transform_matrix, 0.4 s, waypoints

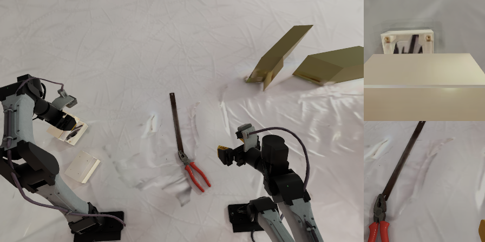R 241 -216 194, 66 46 -59, 42 -88 -21, 93. L 390 443 129, 3 -7 -100, -53 -85 5, 68. Camera 42 -28 886, 39 -2 -92, -6 -100 0
right matrix: 0.617 0.423 0.663 0.241 0.111 -0.881 0.459 -0.216 0.779 -0.210 -0.591 0.194; gripper: 0.093
left matrix: 0.847 -0.531 0.027 0.390 -0.528 -0.846 -0.071 0.443 0.061 0.046 -0.997 0.129; gripper: 0.068

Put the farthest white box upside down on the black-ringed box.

right matrix: 0.731 0.331 0.597 0.233 0.192 -0.939 0.286 -0.273 0.655 -0.094 -0.749 0.197; gripper: 0.094
left matrix: 0.860 -0.509 -0.015 0.389 -0.509 -0.861 0.000 0.463 -0.013 0.007 -1.000 0.108; gripper: 0.047
